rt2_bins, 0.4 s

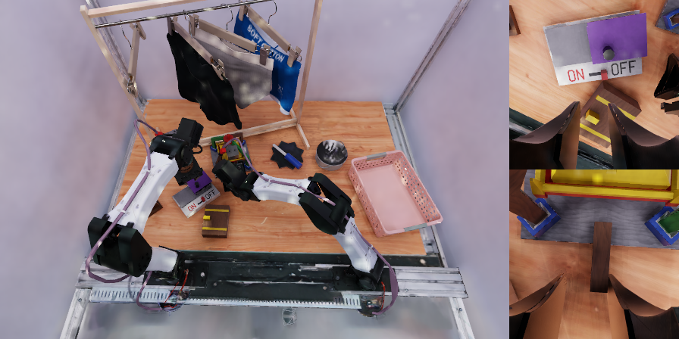R 343 138 27, 72 25 -65, 32 -95 0, 36. L 265 266 173, 35 23 -91, 54 -84 0, 26. Camera -165 40 956, 51 2 -86, 2 -100 -1

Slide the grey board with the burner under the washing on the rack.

0 106 119 146 128 128 127 150 128 128 128 128 128 128 179
